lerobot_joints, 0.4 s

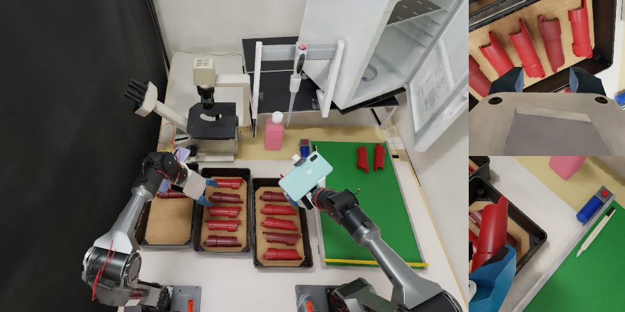R joints 23 66 -49 -4 40 122, 312 -166 137, 58 18 -79, 57 -78 24, 35. L joints -10 86 -73 -16 67 61, 306 123 144, 22 -32 -92, 89 -31 33, 48. Camera -117 25 1007, 56 2 -83, 1 -100 -2
{"right_j1.pos": 23.4, "right_j2.pos": 65.8, "right_j3.pos": -49.5, "right_j4.pos": -4.4, "right_j5.pos": 40.2, "right_j6.pos": 122.3, "right_grip.pos": 27, "left_j1.pos": -9.8, "left_j2.pos": 86.1, "left_j3.pos": -72.9, "left_j4.pos": -16.0, "left_j5.pos": 66.9, "left_j6.pos": 61.0, "left_grip.pos": 38}

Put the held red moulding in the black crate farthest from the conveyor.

{"right_j1.pos": 36.4, "right_j2.pos": 60.8, "right_j3.pos": -47.4, "right_j4.pos": -11.1, "right_j5.pos": 42.7, "right_j6.pos": 124.9, "right_grip.pos": 22, "left_j1.pos": -19.6, "left_j2.pos": 87.9, "left_j3.pos": -77.0, "left_j4.pos": -18.0, "left_j5.pos": 65.4, "left_j6.pos": 57.6, "left_grip.pos": 42}
